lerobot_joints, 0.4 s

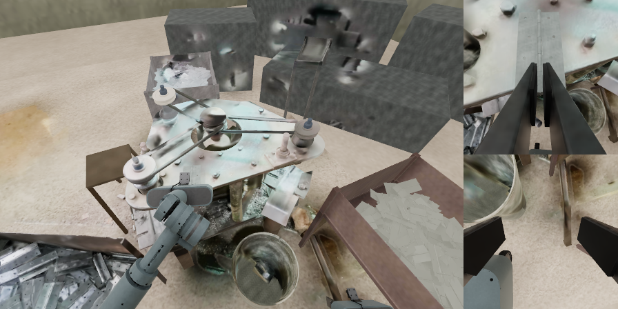R joints 115 -77 -88 -79 17 51 -7, 436 -399 552, 34 1 -94, 3 -100 0, 88. L joints -130 -109 135 -102 38 90 -39, 690 136 907, 63 5 -78, 6 -100 -1, 5. Base. Camera 302 -2 1512, 66 0 -75, 0 -100 0
{"right_j1.pos": 114.8, "right_j2.pos": -76.6, "right_j3.pos": -88.4, "right_j4.pos": -79.3, "right_j5.pos": 17.2, "right_j6.pos": 50.7, "right_j7.pos": -7.4, "right_grip.pos": 100, "left_j1.pos": -130.2, "left_j2.pos": -108.7, "left_j3.pos": 135.3, "left_j4.pos": -101.8, "left_j5.pos": 37.6, "left_j6.pos": 90.1, "left_j7.pos": -38.6, "left_grip.pos": 6, "forward.pos": 0.0, "left.pos": 0.0, "turn_left.pos": 0.0}

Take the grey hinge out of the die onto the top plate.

{"right_j1.pos": 114.8, "right_j2.pos": -76.6, "right_j3.pos": -88.4, "right_j4.pos": -79.3, "right_j5.pos": 17.2, "right_j6.pos": 50.7, "right_j7.pos": -7.4, "right_grip.pos": 100, "left_j1.pos": -134.8, "left_j2.pos": -104.8, "left_j3.pos": 135.8, "left_j4.pos": -97.8, "left_j5.pos": 30.7, "left_j6.pos": 89.7, "left_j7.pos": -43.1, "left_grip.pos": 0, "forward.pos": 0.0, "left.pos": 0.0, "turn_left.pos": 0.0}
